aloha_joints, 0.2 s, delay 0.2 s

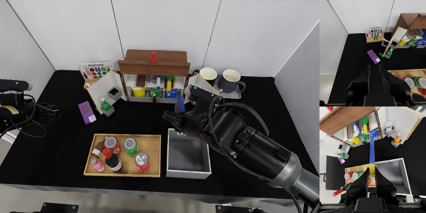R joints 47 75 -65 -17 55 68, 263 -109 214, 54 22 -81, -15 -92 -35, 12. L joints -4 57 -52 1 44 -2, 296 297 222, 68 -2 -73, -3 -100 0, 23. Camera 21 -49 638, 57 1 -82, 2 -100 0
[-0.074, 1.001, -0.908, 0.017, 0.768, -0.030, 0.23, 0.815, 1.304, -1.130, -0.303, 0.957, 1.183, 0.12]

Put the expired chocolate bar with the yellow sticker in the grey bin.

[-0.074, 1.001, -0.908, 0.017, 0.768, -0.030, 0.24, 0.683, 1.048, -0.895, -0.049, 0.939, 1.086, 0.05]
